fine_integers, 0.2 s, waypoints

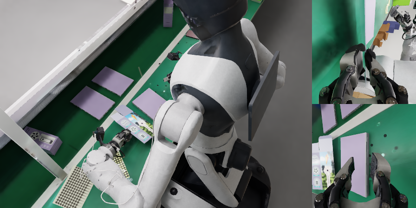R 276 -173 113, 71 32 -63, -15 -80 -58, 31. L 275 194 83, 3 -93 -37, -5 -37 93, 0. Camera -132 579 1148, 30 -47 -83, -84 -54 0
27567,-17318,11327,-23977,5088,-9484,3134,27548,19436,8291,19504,-310,697,0

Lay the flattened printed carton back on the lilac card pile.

27576,-17268,11266,-23976,5061,-9485,3096,27548,19436,9491,19490,-233,651,0
